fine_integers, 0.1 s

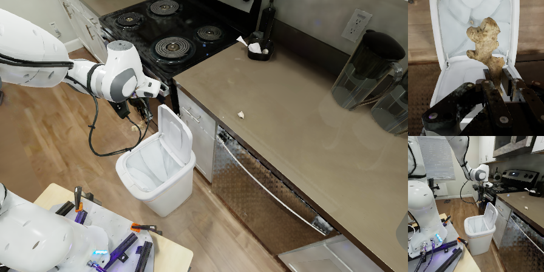R 490 41 -17, -2 1 -100, 47 88 0, 21. Camera 81 -402 679, 51 22 -83, 39 -92 0
49027,4122,-1747,-7584,-30279,-152,2069

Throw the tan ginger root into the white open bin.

47341,6214,-9689,-7506,-30491,46,17
